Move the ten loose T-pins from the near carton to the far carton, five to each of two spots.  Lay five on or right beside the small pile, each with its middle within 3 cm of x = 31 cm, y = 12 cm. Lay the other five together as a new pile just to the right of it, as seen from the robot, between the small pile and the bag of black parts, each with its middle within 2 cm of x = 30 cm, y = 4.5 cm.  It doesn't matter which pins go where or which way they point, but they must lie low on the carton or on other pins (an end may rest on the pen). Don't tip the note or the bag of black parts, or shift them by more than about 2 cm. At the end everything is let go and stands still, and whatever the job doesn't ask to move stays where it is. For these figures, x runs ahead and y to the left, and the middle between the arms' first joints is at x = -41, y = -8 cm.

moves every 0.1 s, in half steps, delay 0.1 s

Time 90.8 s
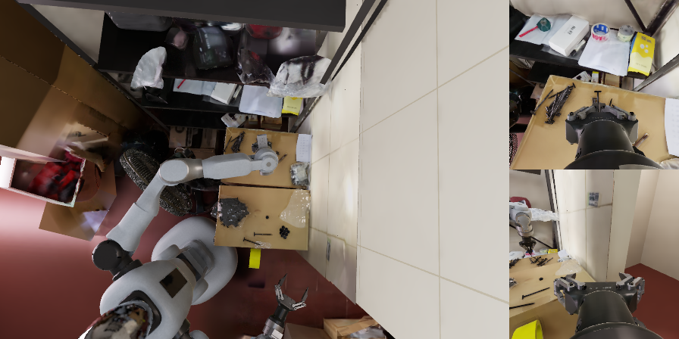C583 R550811170552530580584498446102e442814056 L508843326492588547599501515003e424759276

L500518502498494500498
L500516502
L500516500
L500516498
L502516500
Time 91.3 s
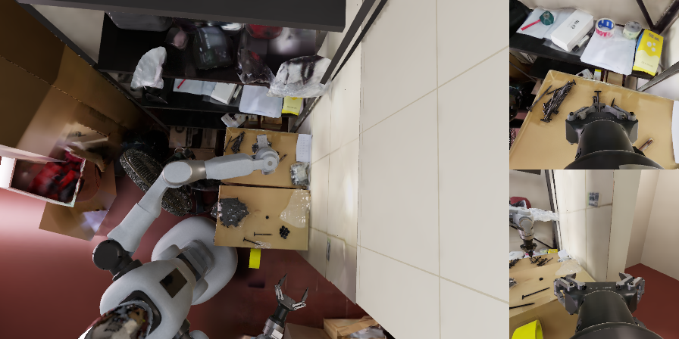C583 R550811170552530580584498446102e442814056 L508848326491589545598501519003e426763275

L500512502
L498508500502500500514
L498504500502500500511
L498504500500500502508
hold
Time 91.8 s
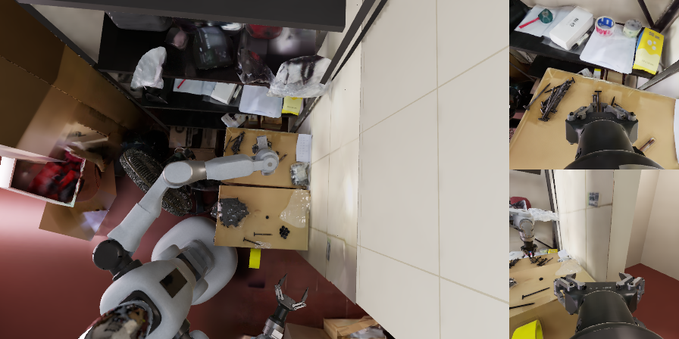C583 R550811170552530580584498446102e442814056 L508850326491588546598500519013e426764275

hold
L498502500
hold
Le496510501
Le496510501
L501502496
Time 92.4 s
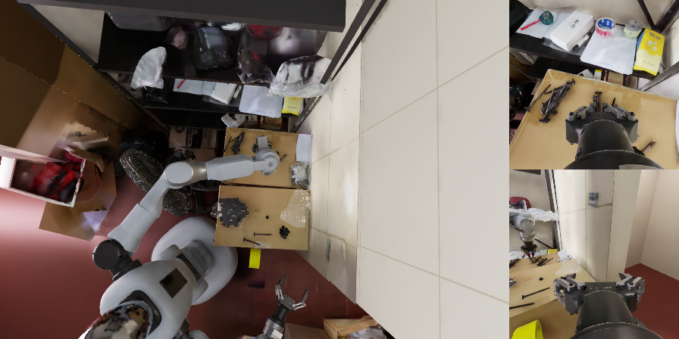C583 R550811170552530580584498446102e442814056 L508850326490588546598501519013e427765274

hold
hold
hold
hold
hold
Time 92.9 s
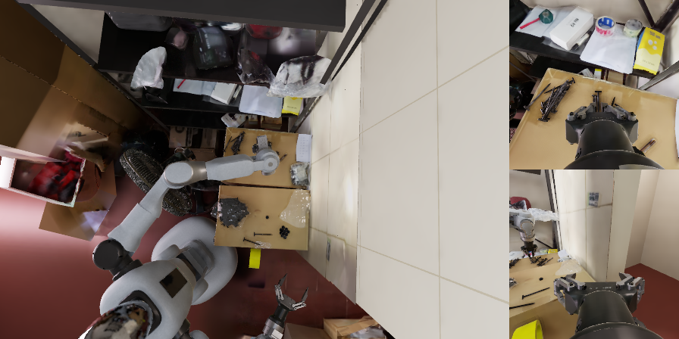C583 R550811170552530580584498446102e442814056 L508850326490588546598501519013e426765274

hold
hold
L500478498500510500500
L501452496500520500500
L505432467500530498500
L509432432500538498500
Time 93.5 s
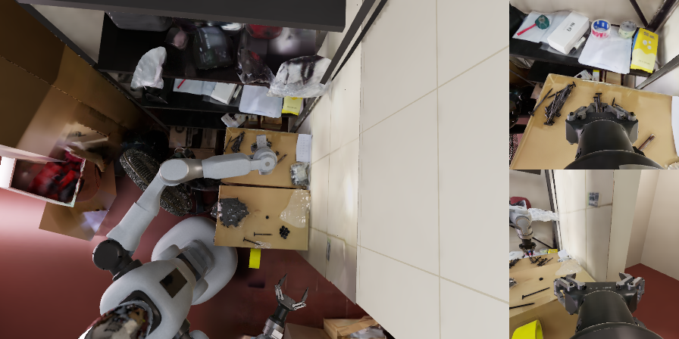C583 R550811170552530580584498446102e442814056 L507844325494588546599501510013e422762277

L510452416500538498500
L511466418500534500500e468462517
L507476432500530500500e479462511
L505480435502528500500
L500486429500528500500
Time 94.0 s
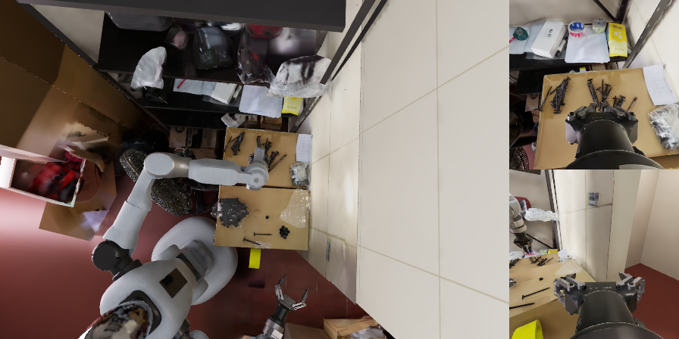C583 R550811170552530580584498446102e442814056 L509834308508588546598501482013e413753283

L502490431500528500500
L503488433500528500500
L504488429500530500500e490472503
L505488433500528500500e492470501
L501490433502526500500
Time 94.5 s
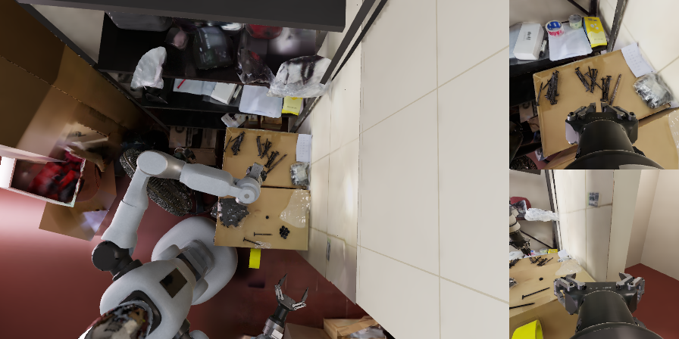C583 R550811170552530580584498446102e442814056 L510831291519589542591501458013e408750285

L500494429500528500500
L502494431500528500500
L503492435500526500500
L502492429500528500500
L503492433500526500500
